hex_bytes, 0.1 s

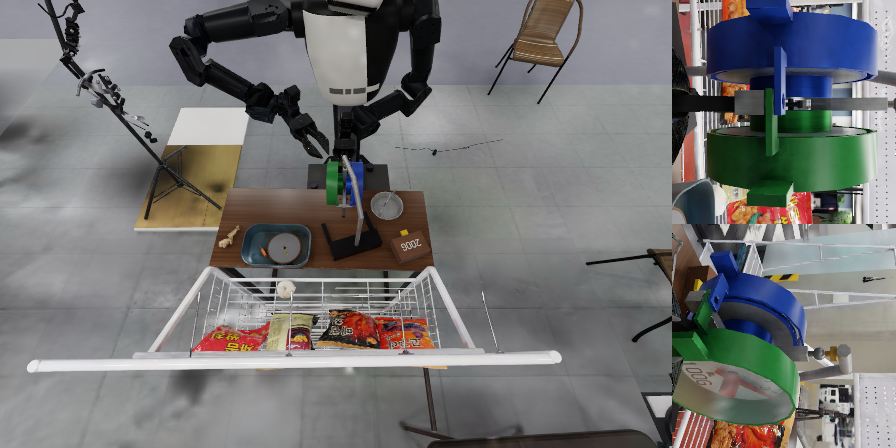R -45 705 639, 59 15 -79, -80 0 -60, 25. L 28 783 589, -2 5 -100, -100 0 2, 11. Camera 953, 0 89 46, 100 0 0

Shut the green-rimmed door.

7C28867DE8768117E6AC18007D8806789806813FFF
